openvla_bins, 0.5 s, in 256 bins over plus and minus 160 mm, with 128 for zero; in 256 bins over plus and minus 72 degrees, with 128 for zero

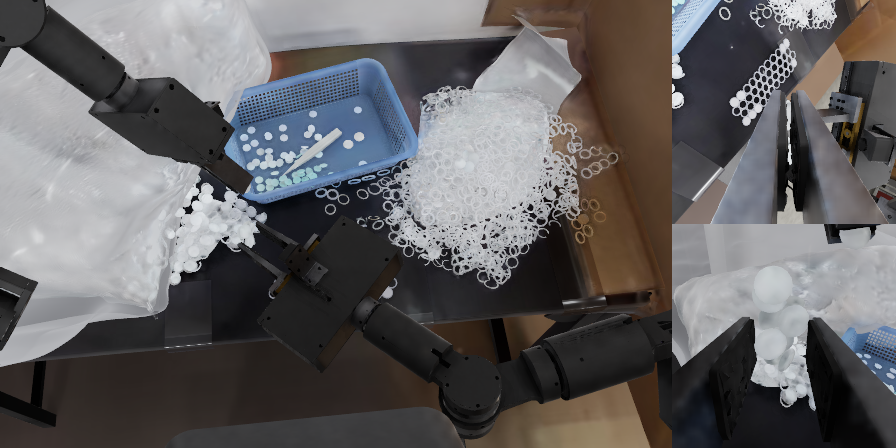R -94 22 775, -77 -46 44, 60 -75 26, 24. L -115 -52 747, 61 49 62, 65 15 -75, 1. Camera 868, 0 -43 -90

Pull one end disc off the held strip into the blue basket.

131 137 125 61 85 162 0 166 98 178 183 123 152 0
